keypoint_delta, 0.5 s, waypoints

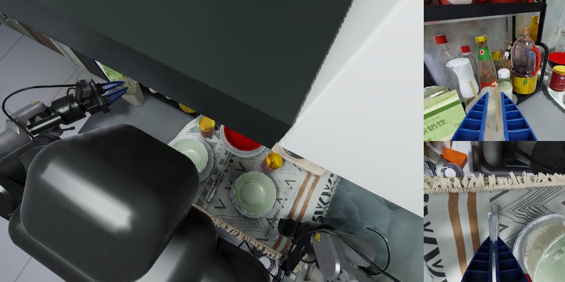R 236 905 -29, -24 97 9, -84 -25 49, 3. L -314 793 446, 85 11 51, 51 7 -86, 19. Camera 963, 0 96 30, 100 0 0

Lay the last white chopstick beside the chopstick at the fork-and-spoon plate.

R499517501496500502504502498 L500500500502501496498500504
